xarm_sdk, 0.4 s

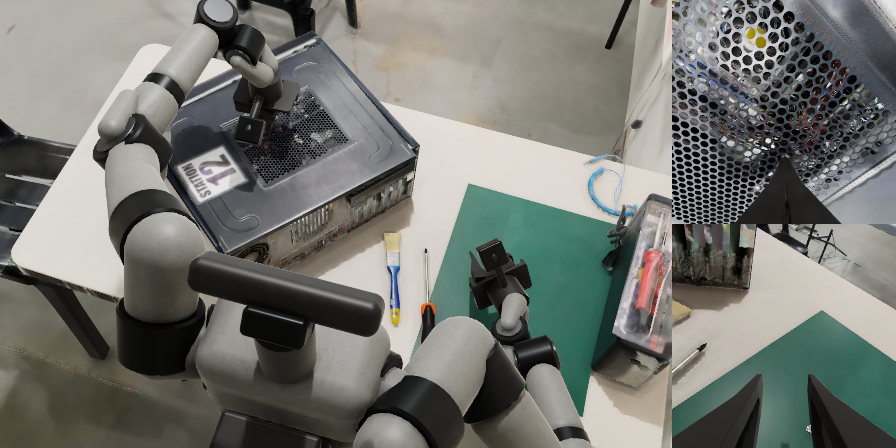R 426 -199 67, 80 51 -32, 59 -77 25, 29. L 512 224 186, 1 0 -100, -2 100 0, 0. Camera -266 -126 1242, 49 14 -86, 28 -96 0
right.set_servo_cartesian([425.6, -198.7, 67.3, 142.3, -66.0, 72.7])
right.set_gripper_position(275)
left.set_servo_cartesian([511.9, 223.9, 185.9, 180.0, 0.8, -179.0])
left.set_gripper_position(0)

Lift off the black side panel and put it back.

right.set_servo_cartesian([416.7, -176.5, 71.1, 127.8, -62.7, 88.8])
right.set_gripper_position(382)
left.set_servo_cartesian([509.7, 220.4, 181.8, 180.5, 0.5, -179.0])
